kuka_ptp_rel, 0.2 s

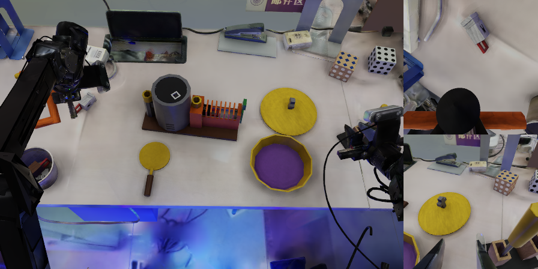R joints -22 76 36 12 -33 -15, 378 -361 145, 88 22 -41, 23 -97 -3, 33. L joints -5 121 113 -61 -26 70, 491 335 140, 33 40 -85, -86 -24 -44, 19. Camera -11 8 840, 47 -2 -88, -2 -100 1

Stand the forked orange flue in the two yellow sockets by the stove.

R: PTP_REL {A1 5.39, A2 1.45, A3 1.07, A4 -0.26, A5 7.36, A6 3.36}
R: GRIP(34.2)
L: PTP_REL {A1 -3.08, A2 -0.73, A3 1.59, A4 -1.35, A5 -0.63, A6 -5.84}
L: GRIP(0.0)
